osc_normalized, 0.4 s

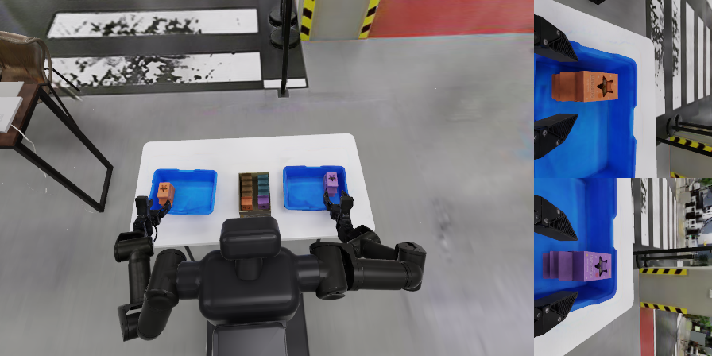R 443 -402 105, 91 -5 -41, -5 -100 1, 69. L 430 422 113, 80 -4 -60, -5 -100 0, 69. Camera -140 -38 1397, 46 -3 -89, -5 -100 1

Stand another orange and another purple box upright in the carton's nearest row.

[0.061, 0.001, -0.038, -0.004, 0.002, 0.001, -0.23, 0.034, 0.002, -0.033, 0.000, 0.000, 0.000, -0.35]
